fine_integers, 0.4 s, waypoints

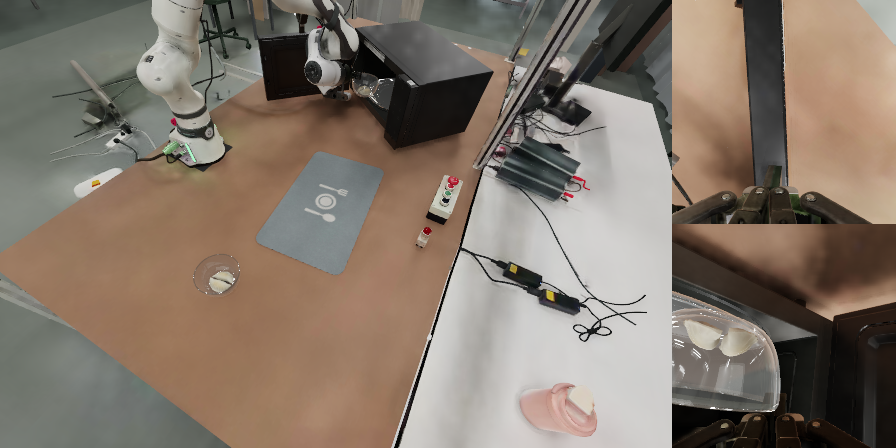R 339 87 156, 5 92 -39, -99 -2 -16, 6. L 112 23 300, 1 0 -100, -72 69 0, 0. Camera 830 -1097 772, -23 55 -80, 88 47 6
33930,8670,15623,-15583,13764,8519,625,11232,2257,29980,-12317,28851,-35,0

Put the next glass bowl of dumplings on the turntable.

36019,18521,14725,-15598,13802,8403,0,11080,2587,29281,-12321,28896,108,27
